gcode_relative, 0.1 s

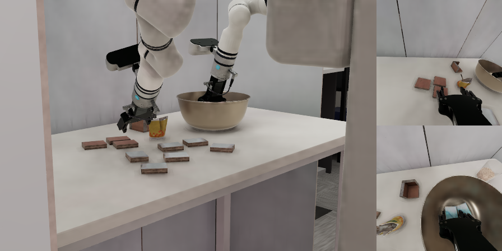R 480 -206 38, 39 -6 -92, -14 -99 0, 52. L 458 87 62, 69 -40 -60, -33 -92 23, 61. Camera -524 913 326, 68 -70 -21, -72 -70 0

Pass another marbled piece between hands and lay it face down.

T1 G91 G1 X0.8 Y0.1 Z-0.4 A0.0 B-0.3 C-0.2 S45.7
T2 G91 G1 X-13.1 Y-7.8 Z9.9 A-7.4 B0.2 C1.5 S62.6
